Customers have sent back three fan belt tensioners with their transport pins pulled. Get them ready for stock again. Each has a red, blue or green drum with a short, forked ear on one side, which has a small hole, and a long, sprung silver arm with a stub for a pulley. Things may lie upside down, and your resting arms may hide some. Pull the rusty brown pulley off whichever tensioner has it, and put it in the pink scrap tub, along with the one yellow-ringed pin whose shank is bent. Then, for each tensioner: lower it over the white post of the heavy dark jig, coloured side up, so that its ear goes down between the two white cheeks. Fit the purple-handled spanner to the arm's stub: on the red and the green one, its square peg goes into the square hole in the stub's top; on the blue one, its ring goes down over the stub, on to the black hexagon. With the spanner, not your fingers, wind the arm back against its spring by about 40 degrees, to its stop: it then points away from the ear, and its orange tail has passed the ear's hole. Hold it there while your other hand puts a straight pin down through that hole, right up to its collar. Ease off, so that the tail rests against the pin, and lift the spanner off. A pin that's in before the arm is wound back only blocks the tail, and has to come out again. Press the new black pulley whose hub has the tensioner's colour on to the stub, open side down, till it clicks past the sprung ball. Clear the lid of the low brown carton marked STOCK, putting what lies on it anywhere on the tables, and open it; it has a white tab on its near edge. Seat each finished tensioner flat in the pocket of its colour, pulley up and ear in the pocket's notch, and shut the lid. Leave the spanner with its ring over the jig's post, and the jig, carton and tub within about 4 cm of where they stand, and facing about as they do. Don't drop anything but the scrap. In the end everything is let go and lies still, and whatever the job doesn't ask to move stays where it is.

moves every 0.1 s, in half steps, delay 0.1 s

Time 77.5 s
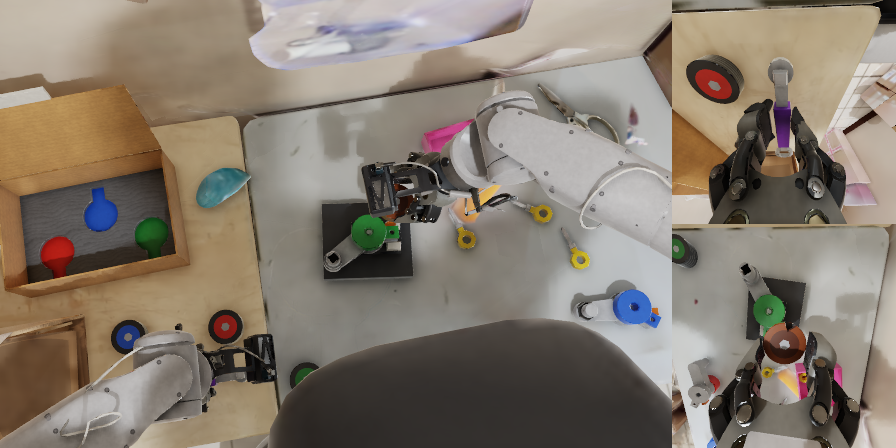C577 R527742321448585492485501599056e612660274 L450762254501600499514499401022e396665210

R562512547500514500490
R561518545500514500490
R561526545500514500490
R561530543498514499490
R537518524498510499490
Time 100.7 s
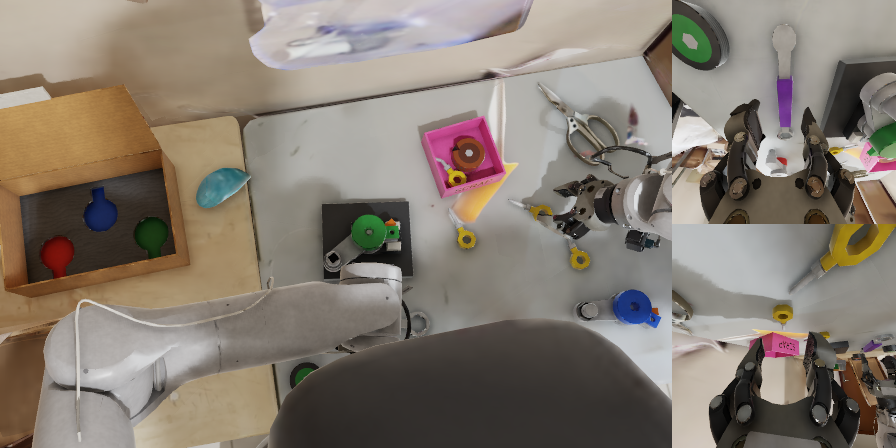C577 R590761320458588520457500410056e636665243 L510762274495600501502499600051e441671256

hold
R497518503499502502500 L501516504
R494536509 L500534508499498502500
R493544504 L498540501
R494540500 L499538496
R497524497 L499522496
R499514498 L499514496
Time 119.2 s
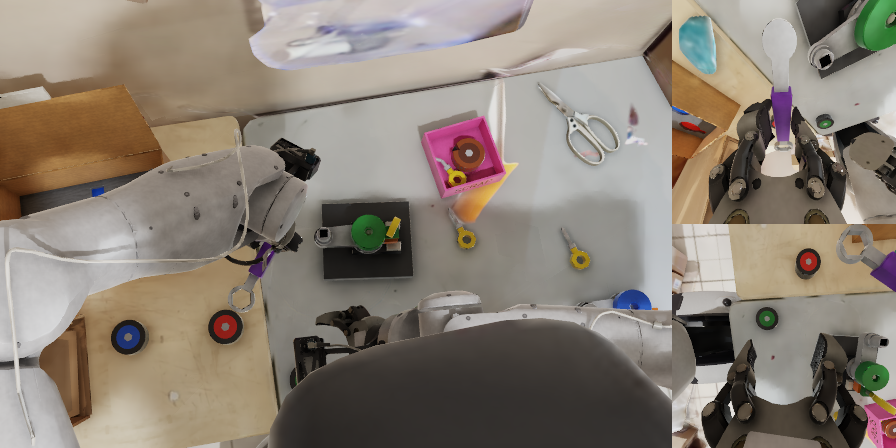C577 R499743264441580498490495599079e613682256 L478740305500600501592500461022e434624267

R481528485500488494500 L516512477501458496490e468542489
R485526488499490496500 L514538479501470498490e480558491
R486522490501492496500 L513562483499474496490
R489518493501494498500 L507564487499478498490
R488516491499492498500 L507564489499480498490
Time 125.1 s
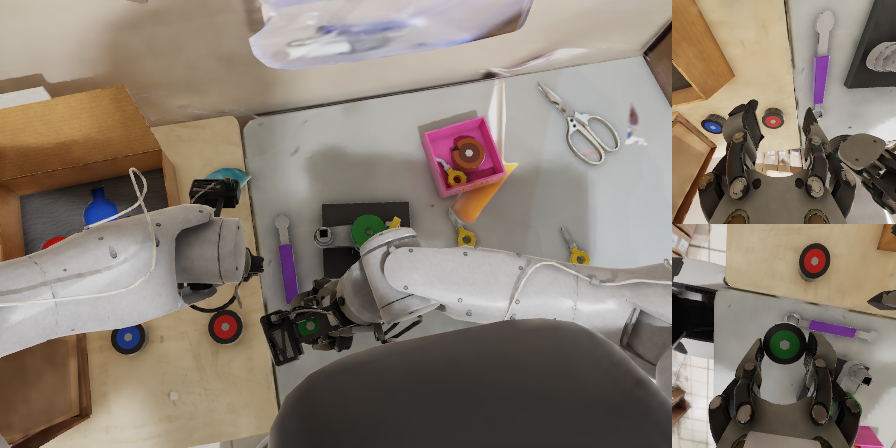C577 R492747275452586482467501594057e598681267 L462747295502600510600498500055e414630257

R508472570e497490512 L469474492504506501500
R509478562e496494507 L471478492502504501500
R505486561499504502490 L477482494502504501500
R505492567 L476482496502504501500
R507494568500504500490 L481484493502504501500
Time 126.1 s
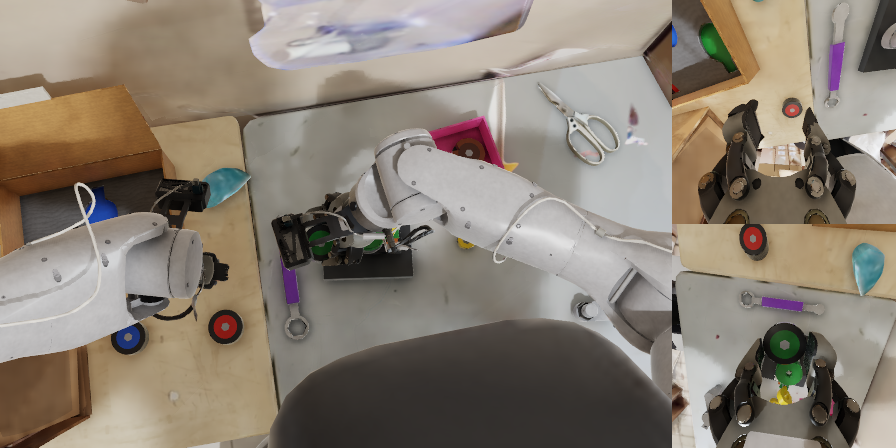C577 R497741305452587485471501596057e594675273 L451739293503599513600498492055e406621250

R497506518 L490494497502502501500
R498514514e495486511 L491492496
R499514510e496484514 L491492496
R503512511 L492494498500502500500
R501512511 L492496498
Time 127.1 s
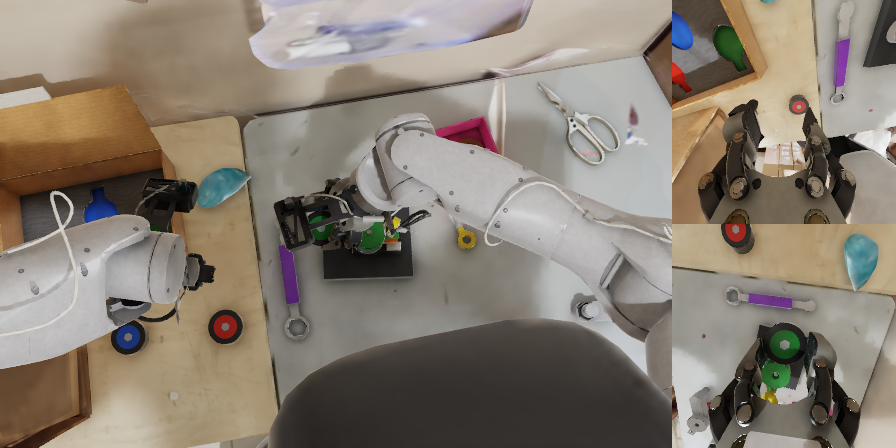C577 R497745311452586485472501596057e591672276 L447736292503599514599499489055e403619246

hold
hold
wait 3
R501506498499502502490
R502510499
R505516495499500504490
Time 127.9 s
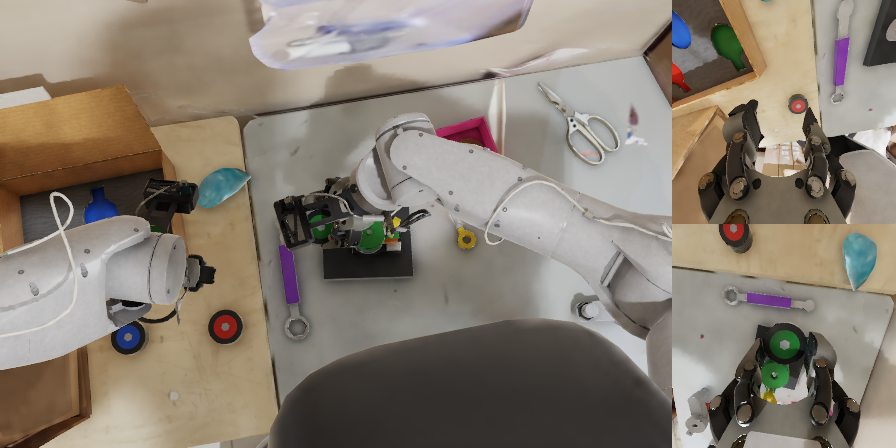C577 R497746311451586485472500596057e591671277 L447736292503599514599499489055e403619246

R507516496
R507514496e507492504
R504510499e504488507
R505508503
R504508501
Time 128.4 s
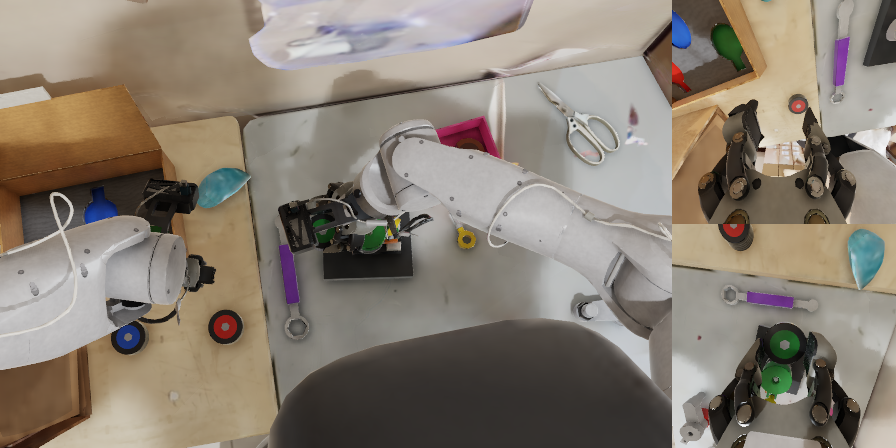C577 R497748310450585485472500596057e591671277 L447736292503599514599499489055e403619246

hold
hold
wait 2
R498504499
R496506499
R496506499
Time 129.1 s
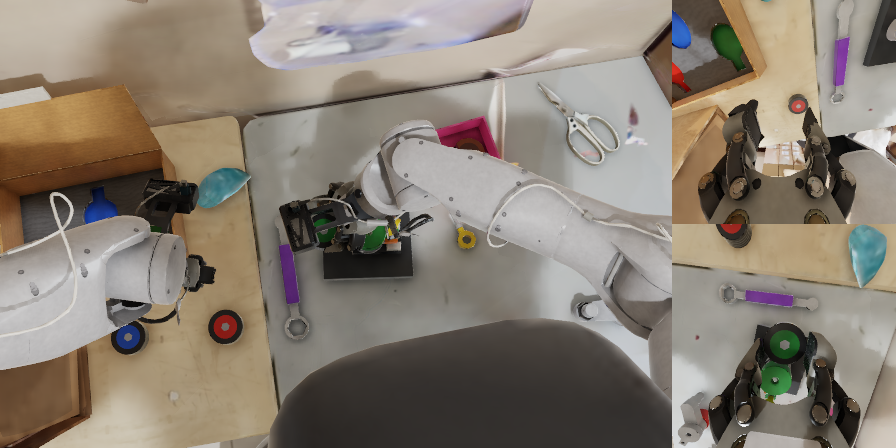C577 R498749311450585485472500596057e591671277 L447736292503599514599499489055e403619246

R498506499
R499508498
R499510498e498490508
R499512498e498488508
R500510500
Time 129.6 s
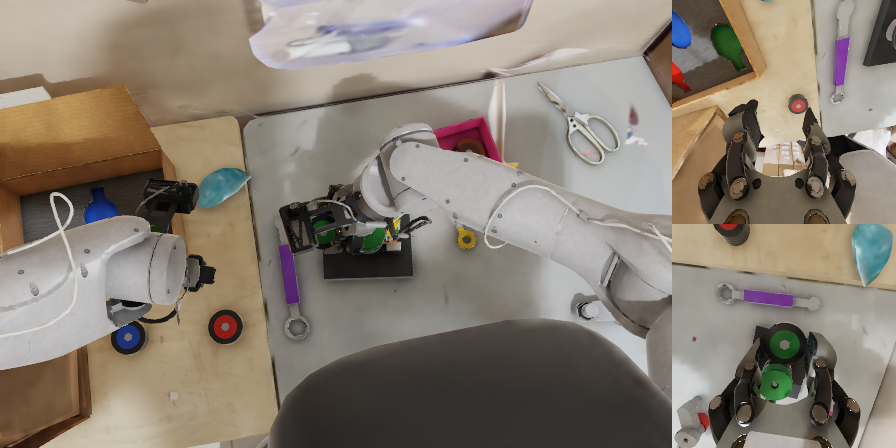C577 R497752310450585485472500596057e590671277 L447736292503599514599499489055e403619246

R500506500
R500500500
hold
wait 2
R500500500500500500522
R500500500500500500522
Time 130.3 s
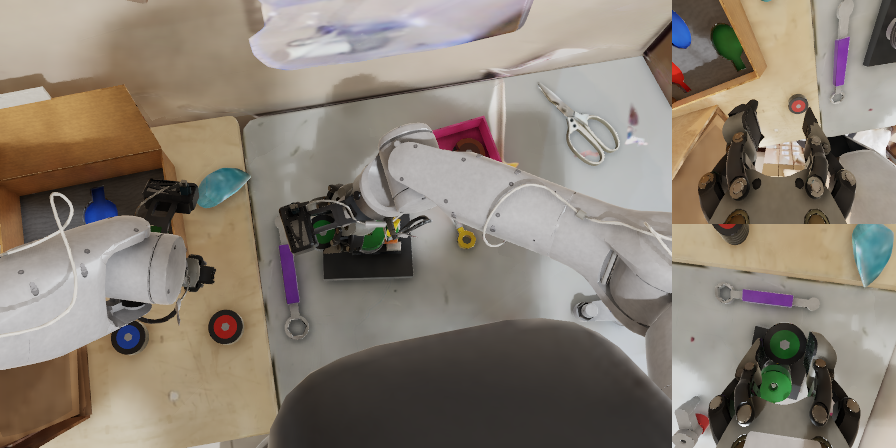C577 R497752311450585485472500596058e590670278 L447736292503599514599499489055e403619246

R500500500500500500519
hold
hold
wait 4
R500476500
R500452500
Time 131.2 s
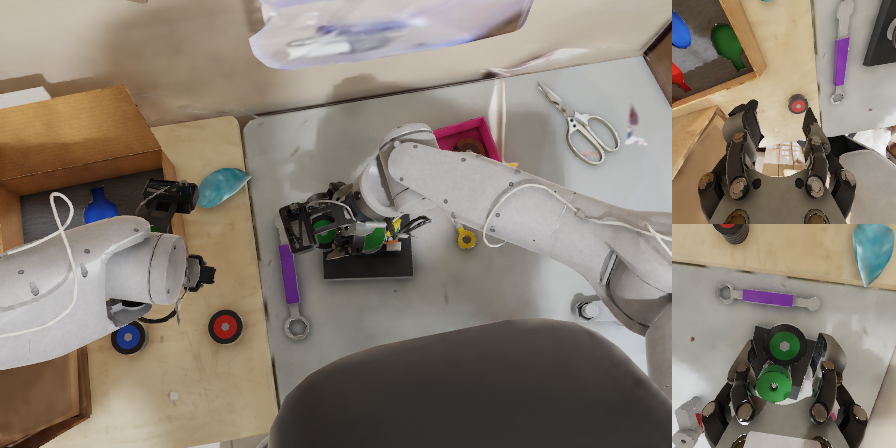C577 R497752310450585485472501596078e591670278 L447736292503599514599499489055e404619246

R523448492501502496500 L519500505500512500524
R549458480501504488500 L537500510499522502524
R561466473500504485500 L546500514499526502515
R561468473500504485500 L546500514499528502500
R563472471500506484500 L546500514498528501500
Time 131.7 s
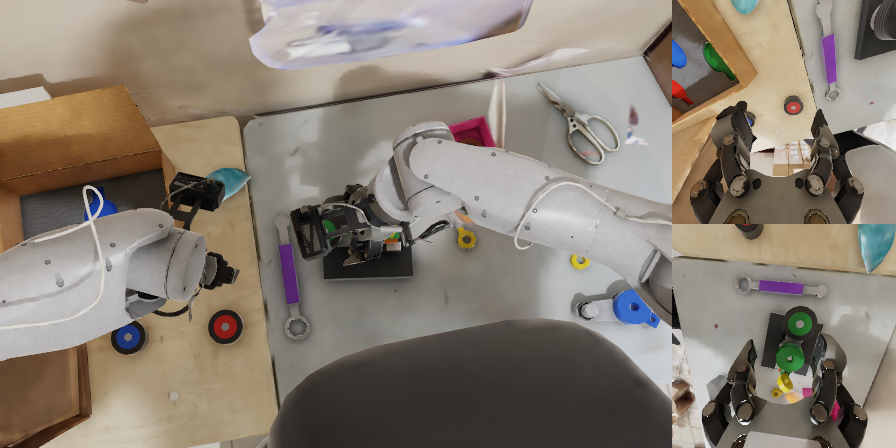C577 R506741306457589486475503597078e600665278 L454736294504599513597499474079e408619251

R561472471502506486500 L546500514498526501500
R562478469502504486500 L545500516499526502500e529508524
R568484468500504484500 L546500514500528500500e527510522
R564488467500504484500 L546500514500526500500
R564492467502506484500 L544500514499524502500
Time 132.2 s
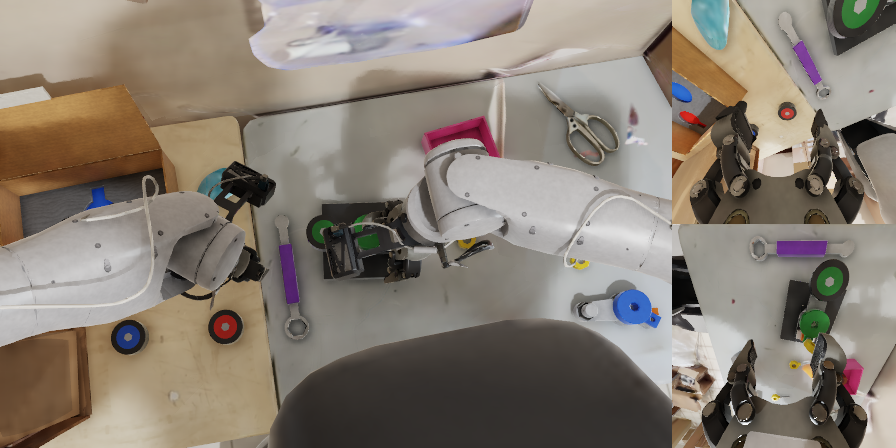C577 R522736298470595488481506598078e611659275 L466736297506599510588500452079e416619258

R567496466502506484500 L546500514498526499500
R567498464500506485500 L546502514498526499500
R567500466500506485500 L543504516500526500500
R567500464502506484500 L546504512500528500500
R567500466502506484500 L544504514499526502500
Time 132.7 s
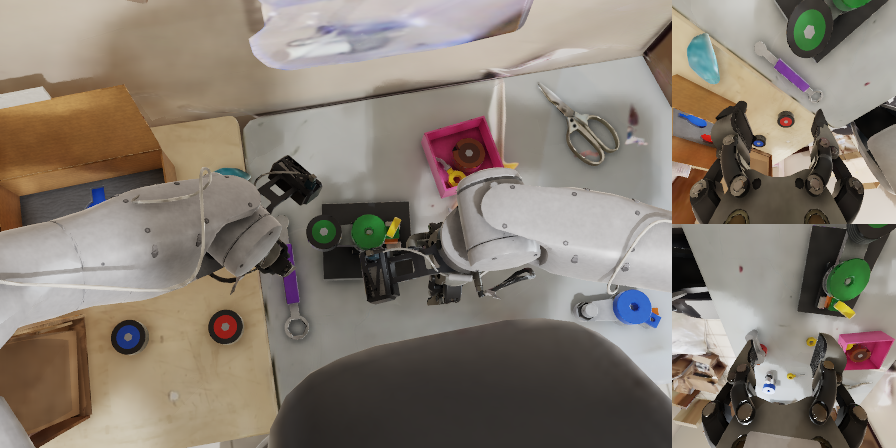C577 R538735289483598490487507599078e620656270 L477736300508599507574499432079e425620263

R567502466502506484500 L546508514500526500500e531520516
R569506466503506482500 L548510515500526500500e529524514
R563506465502506484500 L545510510500524500500
R561518464502506484500 L546510512501526498500
R563528465502506484500e521486485 L546514512501528498500
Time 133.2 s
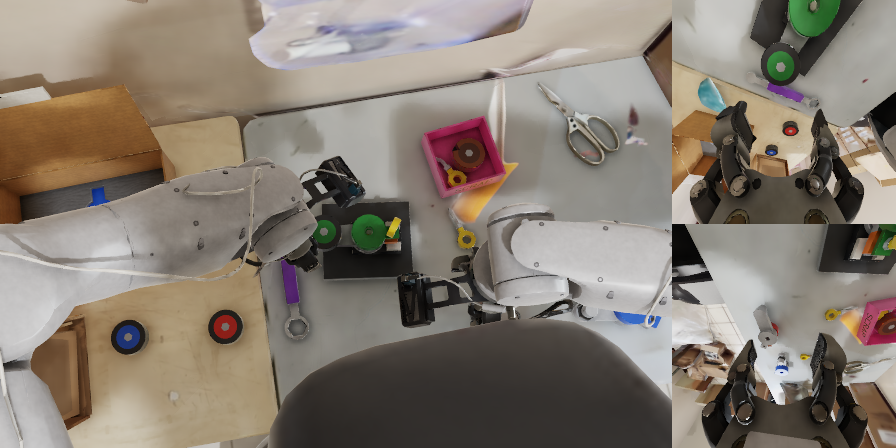C577 R554736281497600494494506600078e628654264 L488738304509599505556499417079e434624267

R557530463500506485500e516486488 L544514514500526500500
R546528475501504488500 L554516514500530500500
R539532479501504488500 L561518518501536498500
R540536475501504488500 L568520518501538498500e553538510
R540536475501504488500 L565520519502538499500e552540505
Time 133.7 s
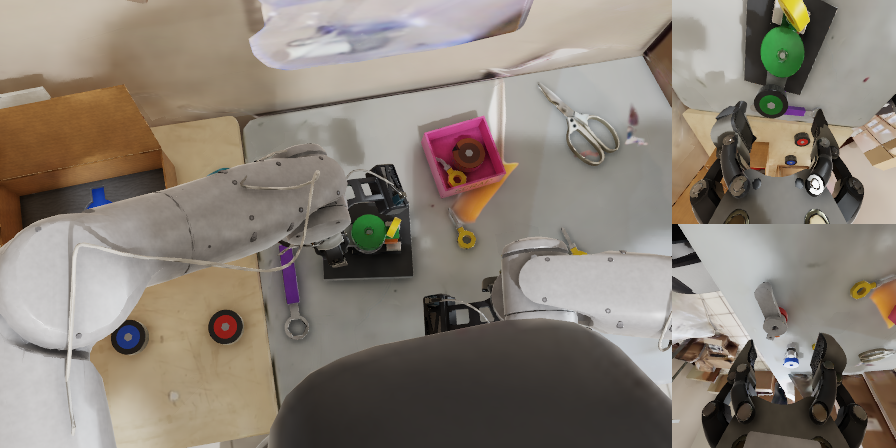C577 R566743275509600496499504600078e631653261 L502742307511599502529498404079e446629270

R525524482500504492500 L543512509501522498500
R522522485500502494500e498492506 L535512509501516498500
R524524486502502494500e498490508 L536514512501522498500
R523520490502502492500 L539516508501522498500
R514512495 L521512506501512498500
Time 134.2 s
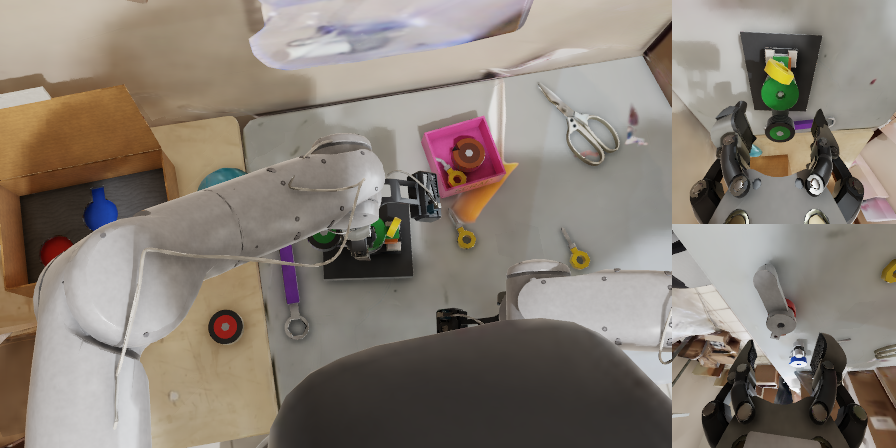C577 R573750271516599497502503600078e631653261 L513746310513599499506499400079e455635271

R510510494501500496500 L507516504
R512512493 L502522501
R513512489499502498500 L502522499
R512512493e496492509 L502518499499502502500
R510510492501502496500e493492513 L502516501
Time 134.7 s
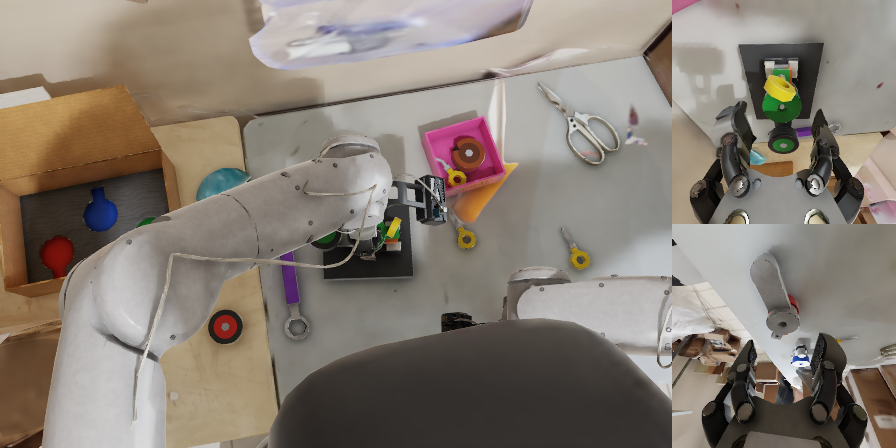C577 R575753269518598497504503600078e631653261 L515750311513599499503499400079e459639271

R509506498 L504516499500502500500e499522496
R507508498 L502516499e497522497
R507508496501500498500 L505512497
R505506495 L502506501
R503502497
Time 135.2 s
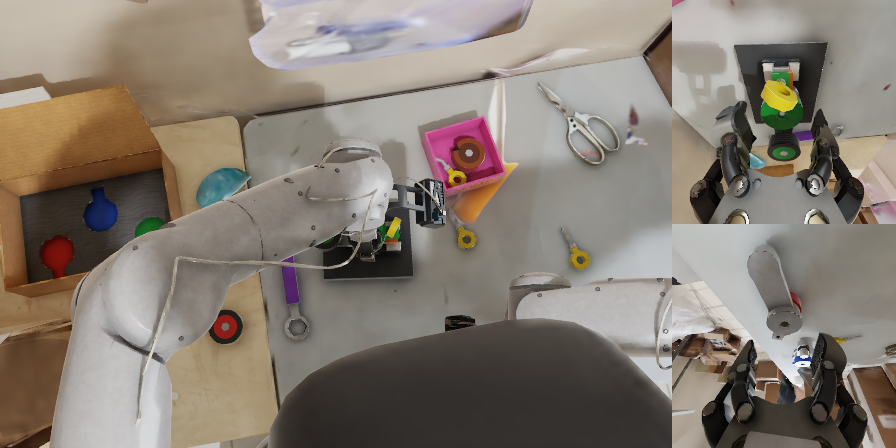C577 R577754269520598498504501600078e630652262 L515753311513599499502499400079e459643270

hold
hold
hold
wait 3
L500506500
L500512500
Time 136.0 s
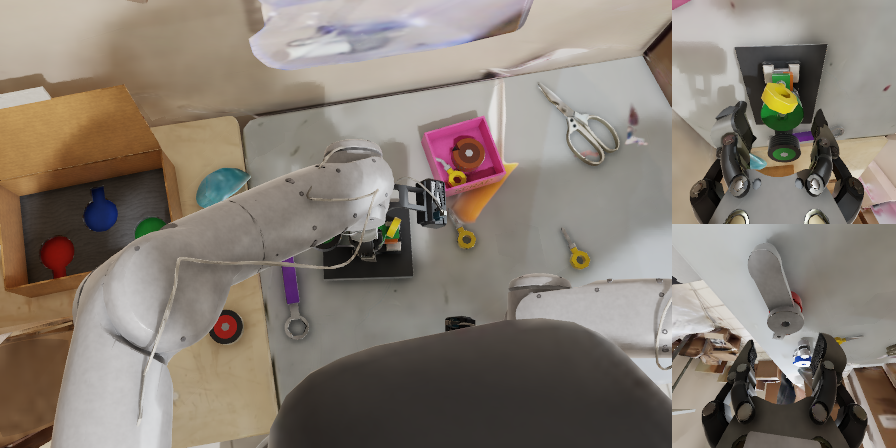C577 R577754269521598498504501600078e630653262 L515754311513599499502499400079e460643270

L500514500
L498514499
L498514499
L498510499
L500504500499502502460
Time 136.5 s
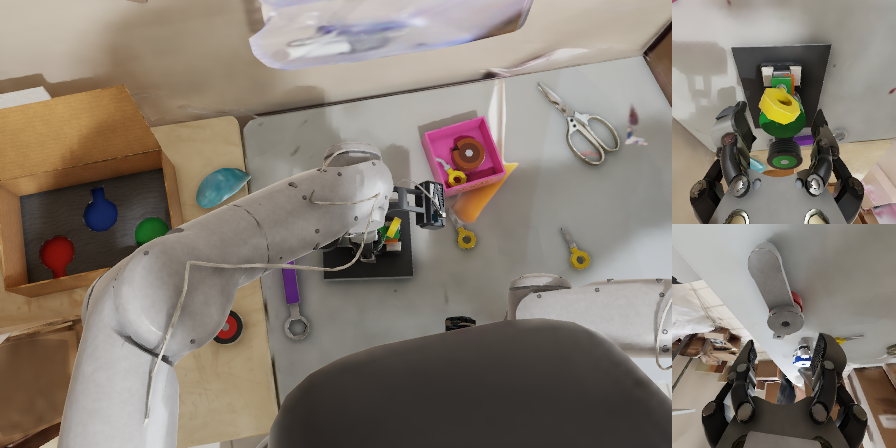C577 R578754269521598498504501600078e630653262 L515757311513599499502499400079e461646269

L500500500501502502460
L500500500502500501460e494506498
L498500499500500500460e492506498
L498500499498498499460
L500500500500500500460
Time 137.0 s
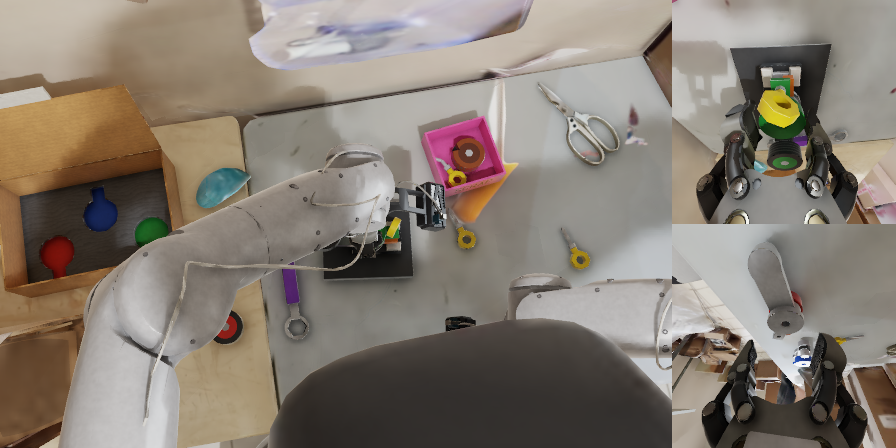C577 R578754269521598498504501600078e630653262 L516757311513599499501499400061e461646269

L500494500
L500488500
L499486502
L499484502
L499482502
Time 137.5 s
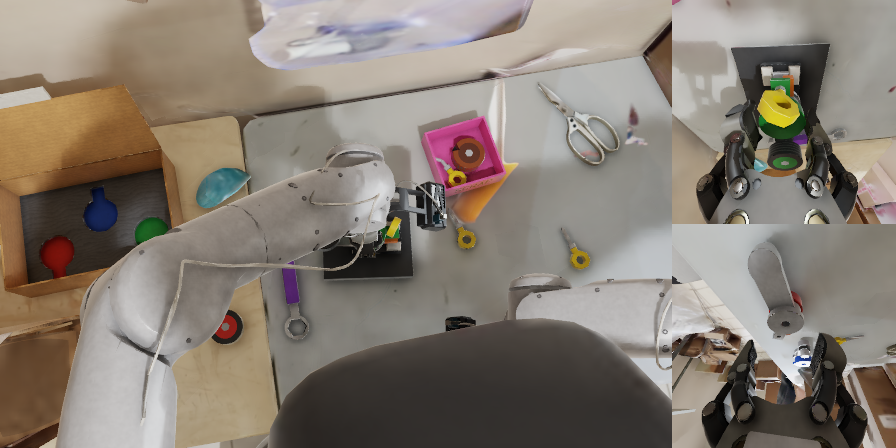C577 R578754269521598498504501600078e630653262 L516756311513599499501499400061e460645270

L499482502
L499482502
L499482502
L499484502
L499484502e487500501
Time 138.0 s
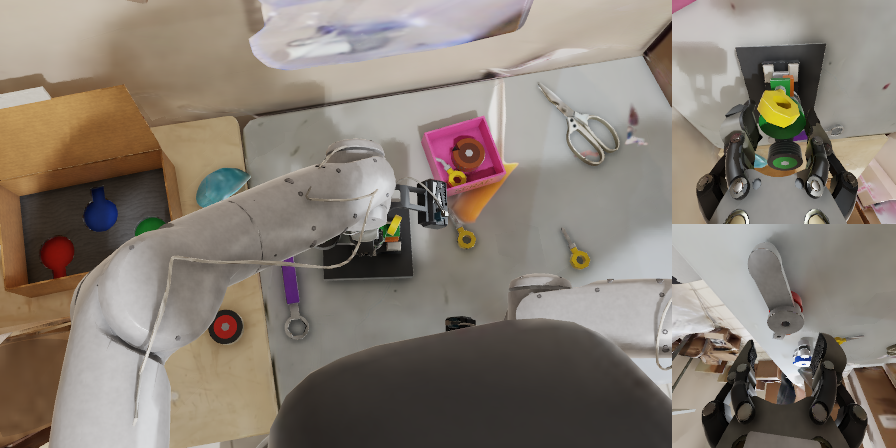C577 R578754269521598498504501600078e630653262 L516752311513599499501499400061e459643270

L499482502e485500500
L501484502
L501484502
L501482502
L501482504
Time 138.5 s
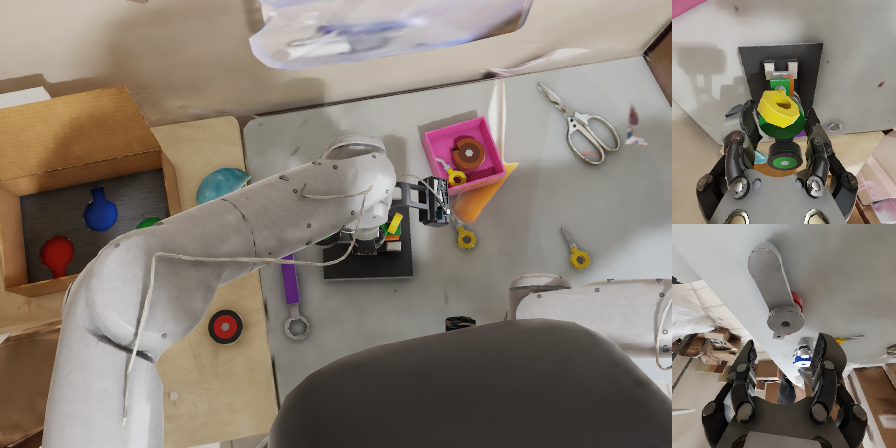C577 R578754269521598498504501600078e630653262 L516749311512599499501499400061e457642270

L501482504
L501480504
L501480504
L500486506
L500490506
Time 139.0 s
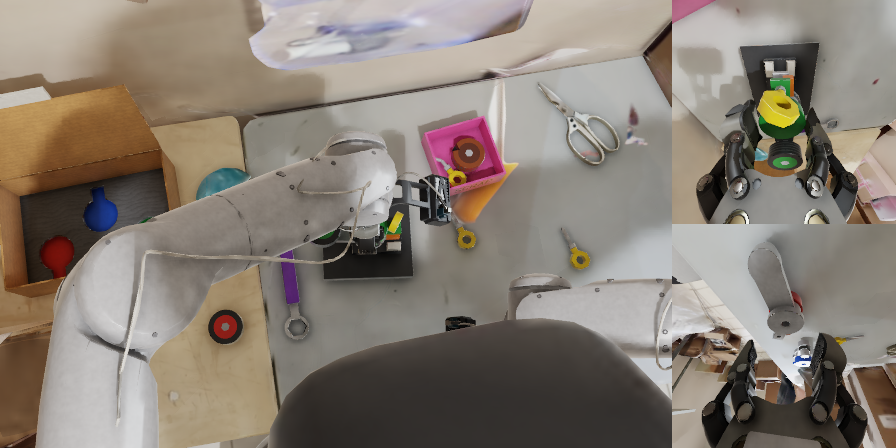C577 R578754269521598498504501600078e630653262 L515746311512599499501499400061e456640271

L500492506
L500492506
L501494504
L503494505
L501496504
L499496504
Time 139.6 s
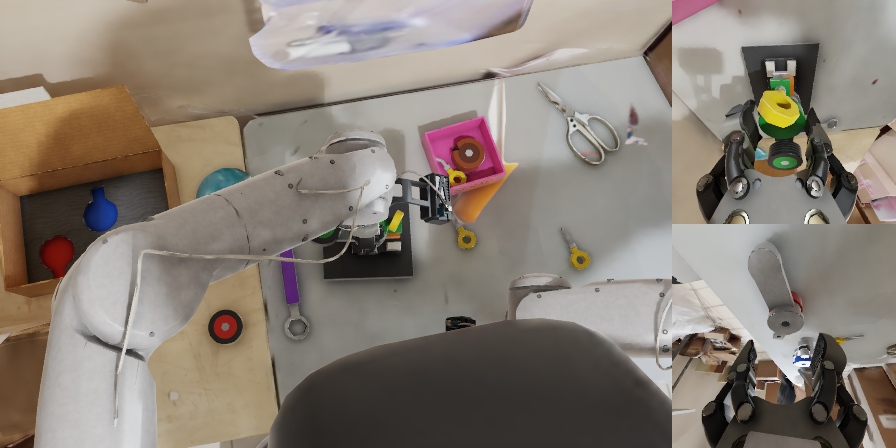C577 R578754269521598498504501600078e630653262 L516746311513599499501499400061e456640271

hold
hold
hold
hold
R500508500 L473492501506512500490
R500514500 L444486502512524501490
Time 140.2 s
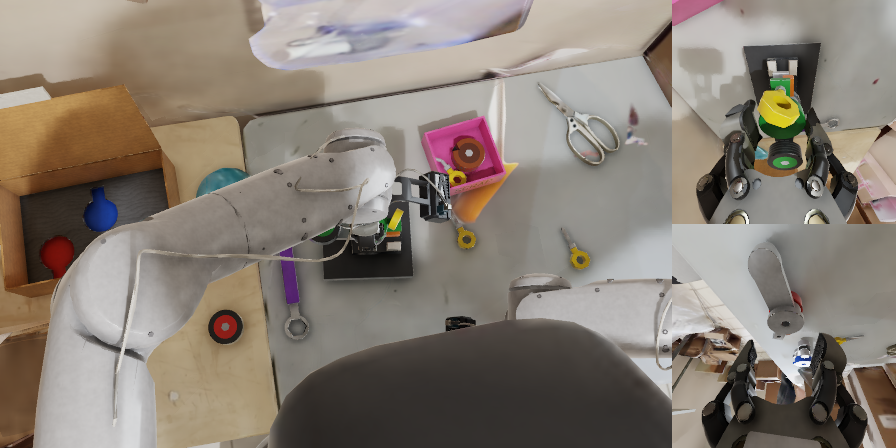C577 R578755268521598498504502600078e630653262 L515745311513599500499500400061e454639271

R500516500 L439486503512520503490
R498516501 L439486503512520503490
R498518501501500498500e483502518 L435482502514526502490
R498516501e483500518 L439486503512520503490
R498512506 L442486501511520505490e446484486
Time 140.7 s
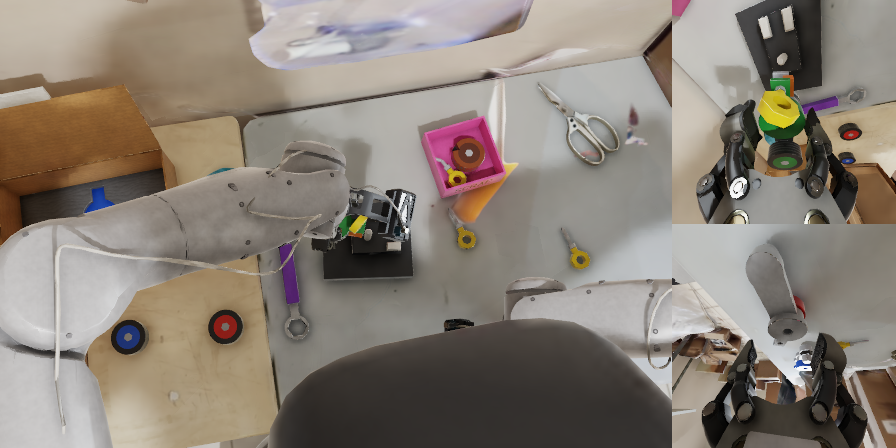C577 R578759268521598497504502600078e628654263 L500741313512599509478512403061e441631270

R498512506 L438484500514526504490e439484482
R499510504 L446484500512520501490
R498512501 L444484500511520505490
R498514501 L435484502513524505490
R498512501 L441486503511518505490
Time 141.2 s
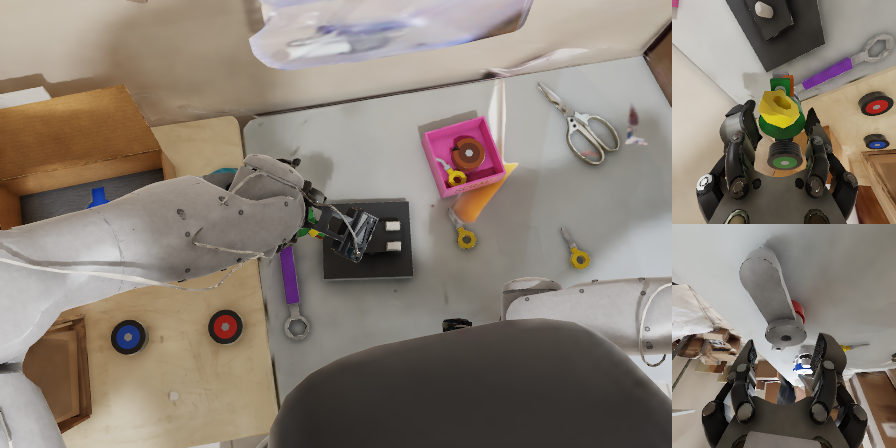C577 R578761268522598498504502600078e627654265 L486737313512598518457522412061e429626265

R498512501e489498512 L440488501509520506490
R498512501e488498513 L436488500509526506490
R498508506 L442490501506518508490e460490477
R498502506500502500460 L442494501500520508490e468494479
R499500504500502500460 L440498501498526508490
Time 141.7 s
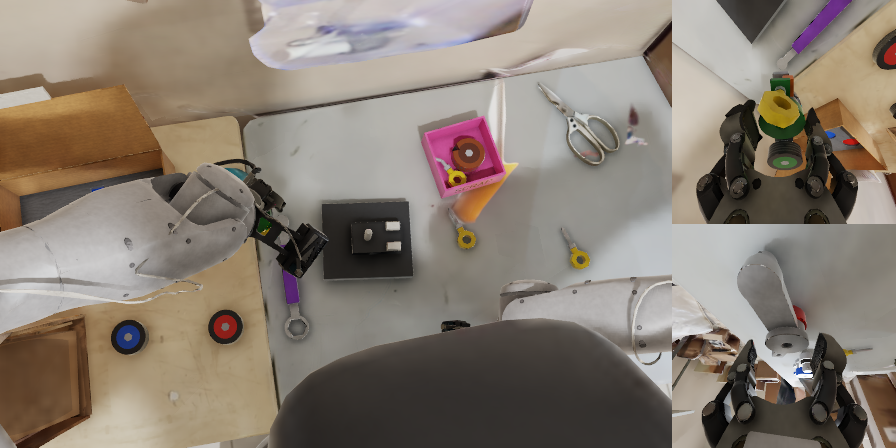C577 R578764268522598497504502600072e625655266 L471734313510597523439524424061e420620260

R497500505502500501460 L443500504498518506490
R497500503500500500460 L443502504494518507490
R497500503500500500460 L433506503489526510490
R497500503500500500460 L443504506492518508490
L445504506492520508490
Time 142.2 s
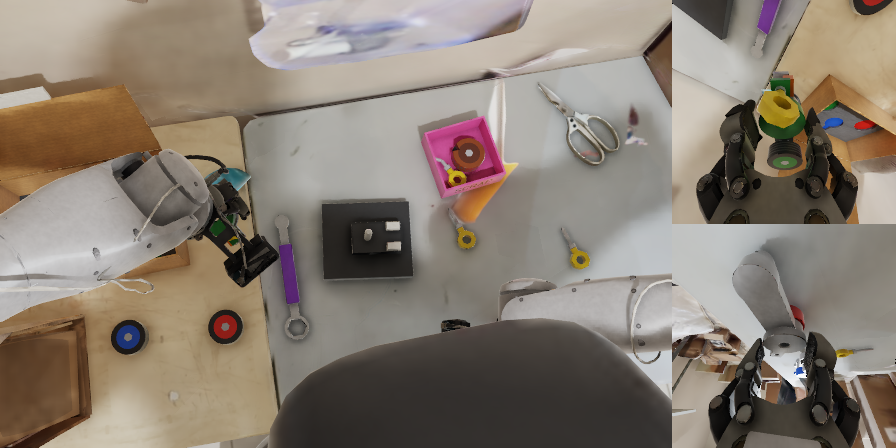C577 R578764268522598497505502600057e625655267 L457734313508599515423516438061e417617258

L439508503488528507490
L445506506492518508490
R497496503e496490509 L443506506490520506490
R497492503e496486509 L437506502486528505490
R498492506 L441506505490518508490
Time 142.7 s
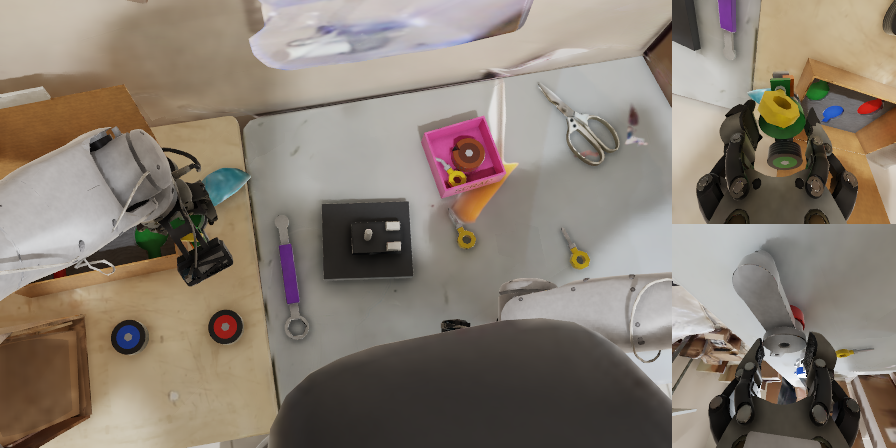C577 R578763268522597497505502600057e624654267 L444736314507600503411508455061e419616259

R497490503 L446508502488520505490
R498488501 L438510498485528502490e506524508
R498490501 L442508501490518506490e501520504
R499490502 L454520500493514502490
R499488502 L453530498489522501490
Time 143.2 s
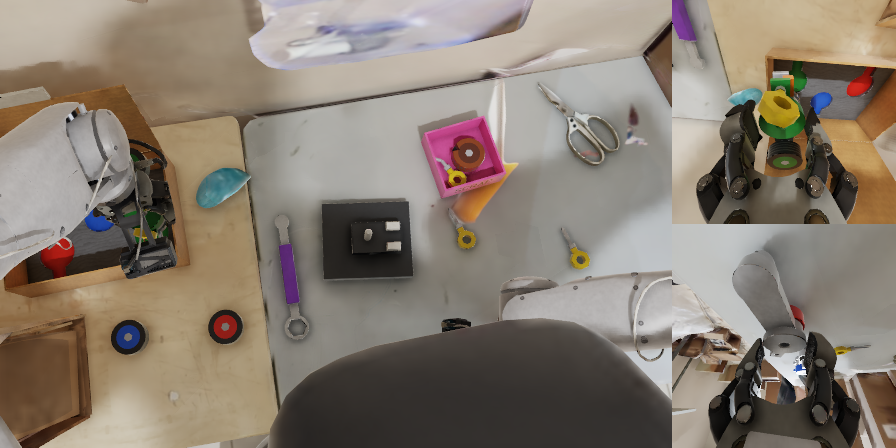C577 R578761268522598497504502600057e625652268 L431737315503600493404501473061e421620261

R499486502 L459548498491514504490
R498488501 L482554499495504503490
R497490503 L496552493
R497492503e496486507 L499540496
R499492504e496486509 L501532498
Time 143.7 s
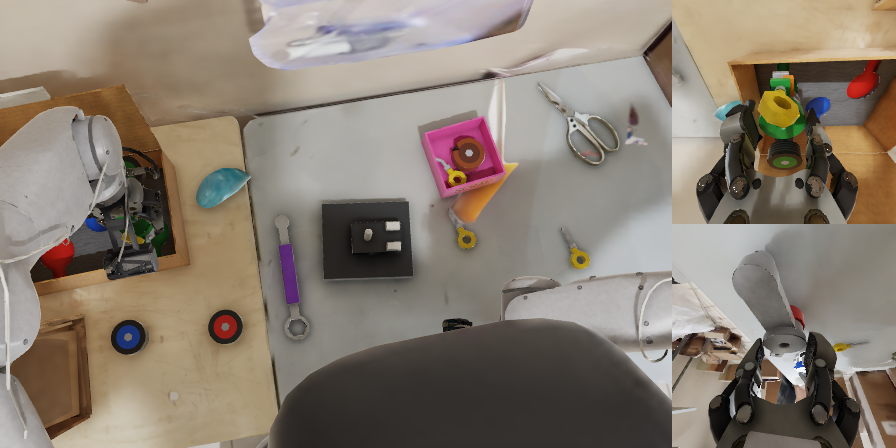C577 R578759268522597497505502600057e625651267 L425748314501599488402499481061e424630264

R497494503 L502526501
R495494503 L502522499
R496496501 L502518499
R498496501 L502518499
R498496501 L502516501
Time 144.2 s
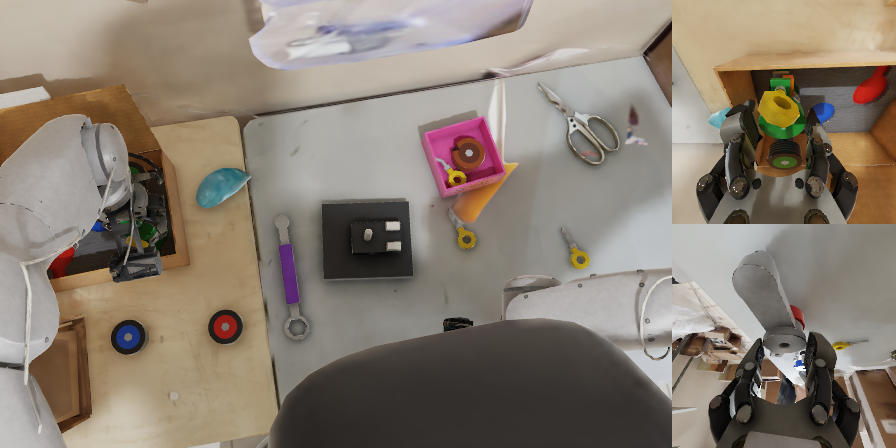C577 R578758268522598497505502600057e625650268 L425753314501599488402499481061e426635264

R498496501 L502516501
R499496502 L502514499
R499496502 L503508497
Re497492505 L502504499
Re496492507
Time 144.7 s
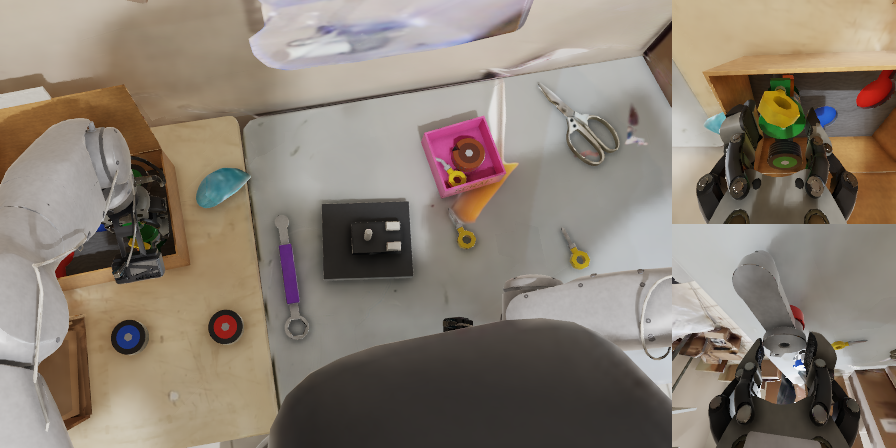C577 R578758268522598497505502600057e625649268 L425756314501599488402499481061e427638264

hold
hold
hold
hold
hold
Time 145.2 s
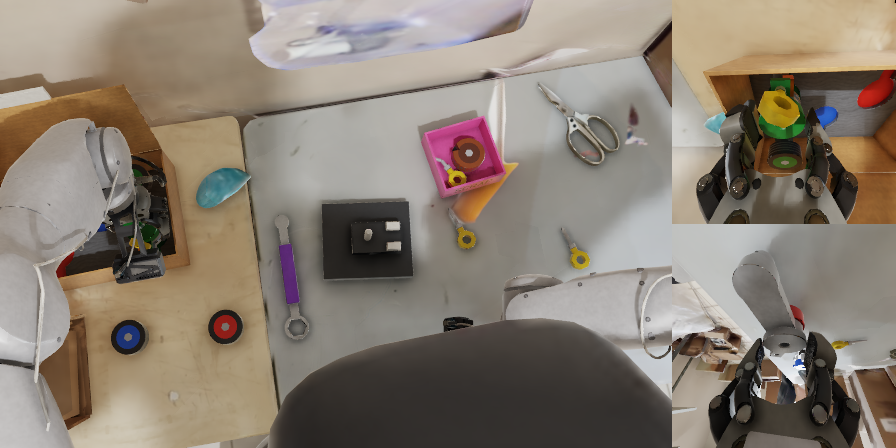C577 R578758269522598497505502600057e625649269 L425756314501599488402499481061e427638264

hold
hold
L500506500
L500512500
L501512498
L501512498
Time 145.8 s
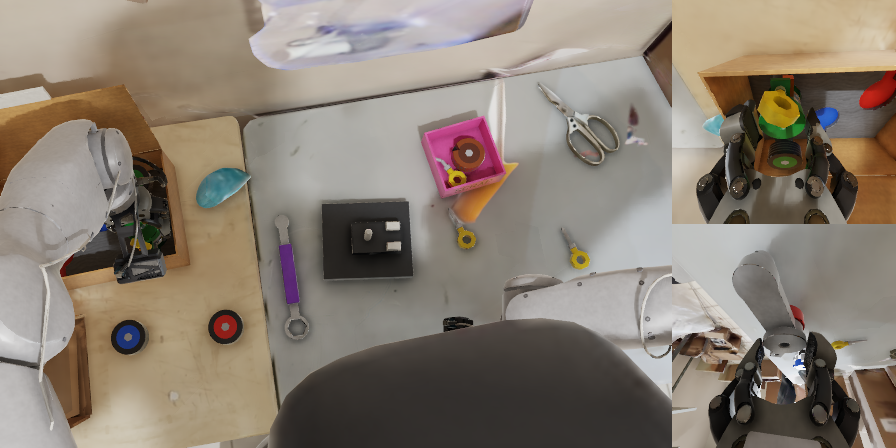C577 R578758269522598497505502600057e625649269 L425757314501599488402499481061e428640264

L501514498
L501514498
L500512500
L502512501
L502512499
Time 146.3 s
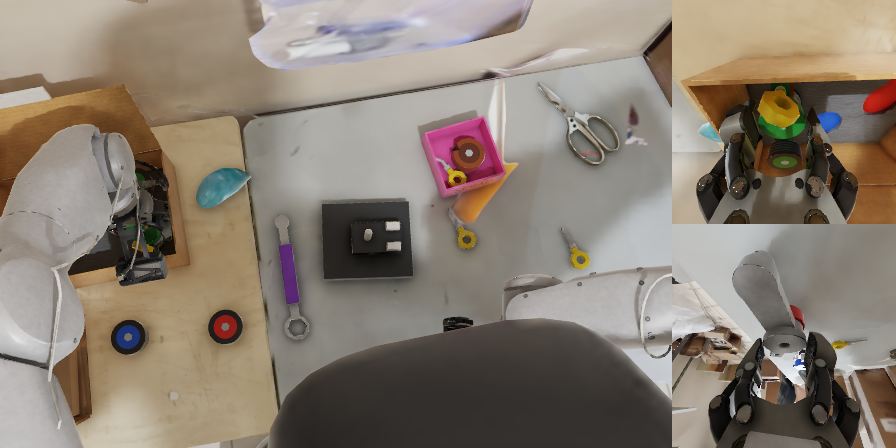C577 R578758269522598497505502600057e625649269 L425760314501599488402499481061e428643264

L502514499
L500514500
L503516497
L502508499
L502504499
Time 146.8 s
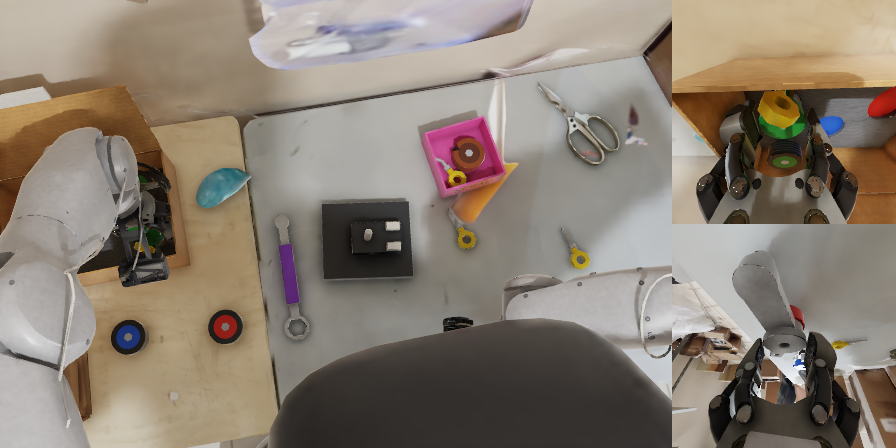C577 R578758269522598497505502600057e625648269 L425763314501599488402499481061e430646264

L500500500
hold
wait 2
R480488511499500510490 L500500500500500500514
R461478521497502518490 L500500500500500500508
R455472532498504524490 L500500500500500500505
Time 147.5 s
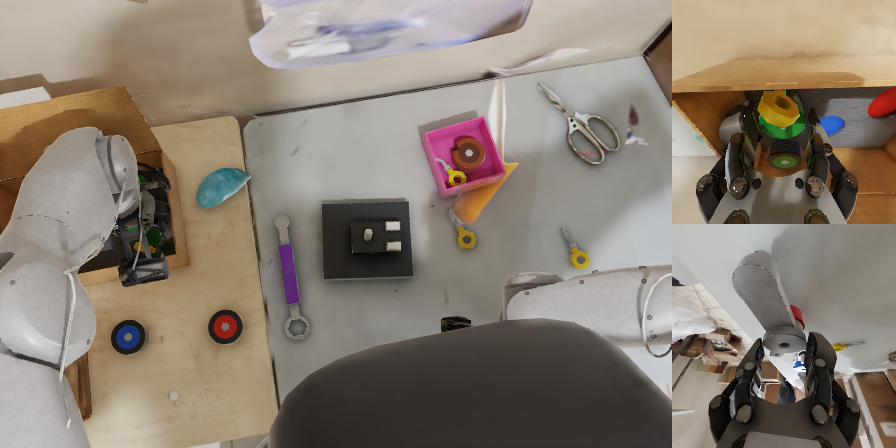C577 R575757269517598496504504600057e625648268 L425763314501599488402499481065e430646264

R454472533497502526490
R456470532497502526490 L500478500
R456470534497502528490 L500454500
R458472534496502530490 L498440501
R457472536496502530490 L494440500
